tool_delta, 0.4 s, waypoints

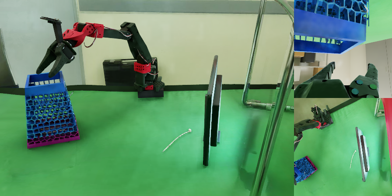R -264 180 598, -62 53 -58, 69 2 -73, 52. Camera 383, -3 41 91, 100 7 0

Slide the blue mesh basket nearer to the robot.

R525502517500512499494
